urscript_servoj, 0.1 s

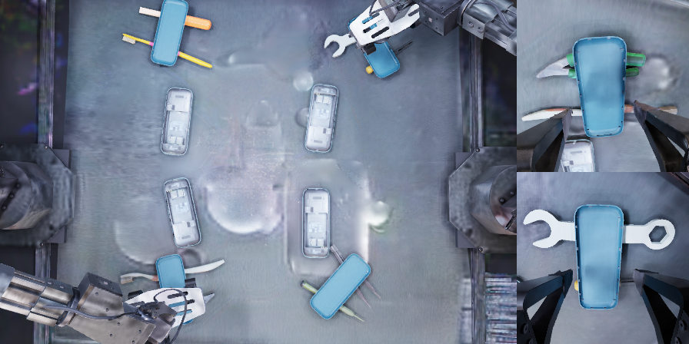R joints -53 16 16 0 58 7, 311 -230 47, 0 -1 -100, 50 -87 1, 63. L joints -31 10 25 0 55 45, -180 162 47, 1 0 -100, -23 97 0, 63. Camera -5 -17 858, 7 2 -100, 1 -100 -2
servoj([-0.9274, 0.2773, 0.2734, 0.0025, 1.0153, 0.1252]) # right
rq_move(0) # right
servoj([-0.5324, 0.1693, 0.4284, 0.0021, 0.9668, 0.7926]) # left
rq_move(1) # left

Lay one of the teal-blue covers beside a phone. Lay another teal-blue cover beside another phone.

servoj([-0.9227, 0.2967, 0.2878, 0.0006, 0.9818, 0.1280]) # right
servoj([-0.5328, 0.1930, 0.4413, 0.0019, 0.9315, 0.7916]) # left
rq_move(0) # left
